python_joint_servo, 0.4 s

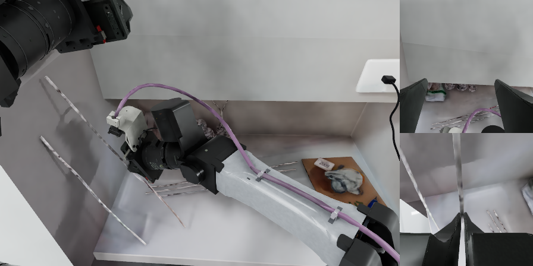R joints 46 72 66 -20 -19 -17, 235 137 277, 35 84 -41, 94 -32 13, 4. L joints -14 72 134 -59 -6 -12, 238 131 602, 99 -12 6, -13 -97 21, 87. Camera -163 -23 720, 76 1 -65, 1 -100 0
right.servo_j([0.799, 1.263, 1.156, -0.349, -0.340, -0.304])
right.gripper.move(0.004)
left.servo_j([-0.236, 1.251, 2.342, -1.030, -0.111, -0.201])
left.gripper.move(0.087)

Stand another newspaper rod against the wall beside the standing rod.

right.servo_j([0.900, 1.246, 1.089, -0.129, -0.201, -0.143])
right.gripper.move(0.000)
